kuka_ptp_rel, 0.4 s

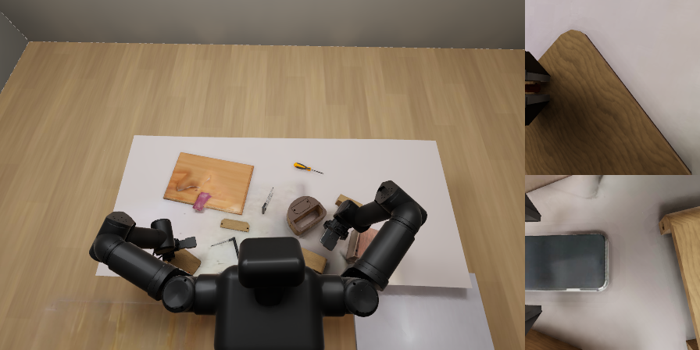R joints 82 -140 -14 -105 2 11 16, 281 -323 49, 0 0 -100, 59 81 0, 77. L joints 86 116 17 -107 47 41 1, 166 488 31, -9 27 -96, -95 -31 0, 13. Camera 6 3 1375, 40 2 -92, 1 -100 -2

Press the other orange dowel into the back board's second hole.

R: GRIP(77.9)
L: PTP_REL {A1 -0.89, A2 -0.42, A3 -0.53, A4 -0.69, A5 -0.28, A6 0.31, A7 -0.06}
L: GRIP(0.0)
